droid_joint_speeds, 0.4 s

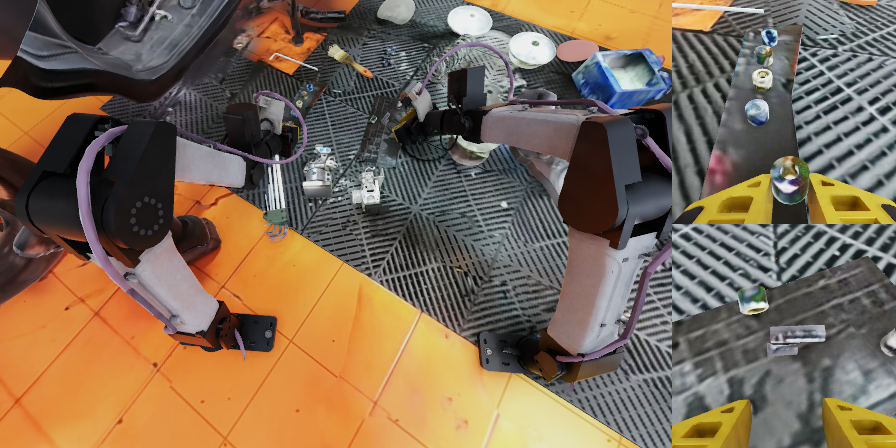R joints 17 139 96 -3 -31 -27, 540 -58 19, 42 66 -62, 83 -55 -2, 36. L joints -4 117 51 37 12 5, 498 238 46, 84 -27 -47, -29 -96 3, 17. Camera 75 68 565, 30 5 -95, 7 -100 -3

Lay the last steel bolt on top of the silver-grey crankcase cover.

[0.01, -0.01, 0.01, 0.01, -0.01, 0.01, 0.61, 0.00, 0.00, 0.00, 0.01, 0.00, 0.00, 1.00]
